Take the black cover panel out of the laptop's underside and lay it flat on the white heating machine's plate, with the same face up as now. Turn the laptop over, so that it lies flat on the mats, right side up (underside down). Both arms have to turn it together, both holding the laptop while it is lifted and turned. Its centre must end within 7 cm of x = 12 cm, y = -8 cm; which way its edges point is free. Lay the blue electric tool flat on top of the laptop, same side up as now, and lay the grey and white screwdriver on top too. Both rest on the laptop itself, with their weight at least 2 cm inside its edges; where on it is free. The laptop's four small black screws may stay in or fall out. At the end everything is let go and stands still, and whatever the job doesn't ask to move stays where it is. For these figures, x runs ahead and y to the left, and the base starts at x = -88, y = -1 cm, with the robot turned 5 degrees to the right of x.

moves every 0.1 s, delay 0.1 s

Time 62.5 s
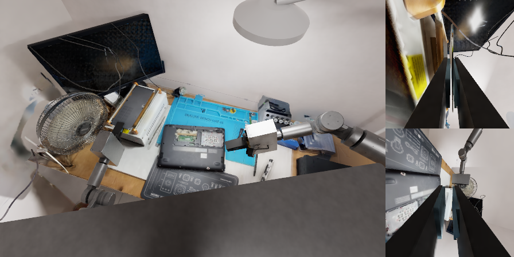C561 R531648313407537494463407498004e641613272 L427666348521500598500400500003e415635221 E491560

L500506500
L500503500
hold
L500500500500501500515
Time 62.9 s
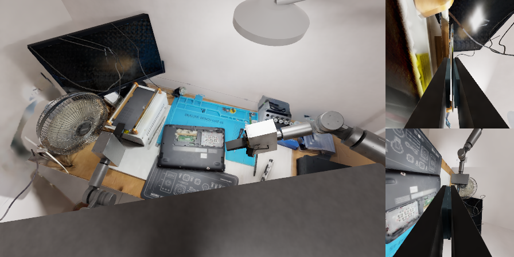C561 R531648313407537494463407498000e641613272 L427667348521500598500400500003e414635222 E491560

L500500500500501500515
L500499501500500500507
L500500501
hold
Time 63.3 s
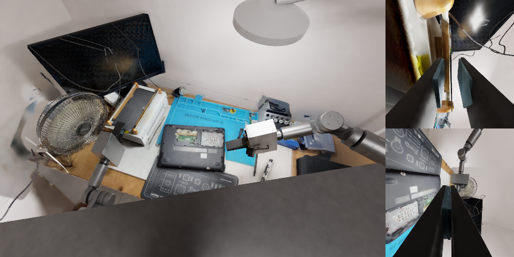C561 R531648313407537494463407498000e641613272 L427667348521500598500400500017e413635222 E491560

hold
L499500496
L498502492
L499502495
L499501495
L499500493
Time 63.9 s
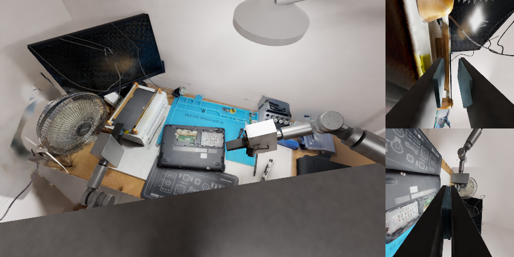C561 R531648313407537494463407498000e641613272 L426667346521499598500400499017e413635220 E491560

L499501493
L499501494
L498501494
L498501494
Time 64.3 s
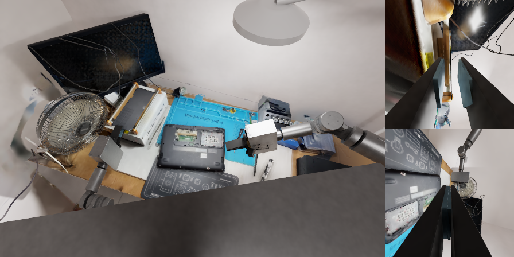C561 R531648313407537494463407498000e641613272 L426668343521499598500400499017e413635218 E491560

L499500495
L500500496e493501495
L500500496e492501496
L500501496
